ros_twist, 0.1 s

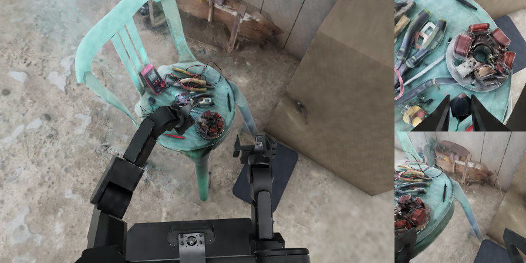R 436 -231 120, 93 -1 -36, -1 -100 -1, 100. L 535 -13 74, 27 -50 -82, -85 -52 3, 23. Camera 63 -8 1180, 36 -2 -93, -5 -100 1

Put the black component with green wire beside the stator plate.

right_twist: {linear: {x: 0.000, y: 0.000, z: 0.000}, angular: {x: 0.00, y: 0.00, z: 0.00}}
right_gripper: {position: 0.099}
left_twist: {linear: {x: -0.096, y: -0.041, z: -0.032}, angular: {x: 0.00, y: -0.02, z: -0.76}}
left_gripper: {position: 0.000}
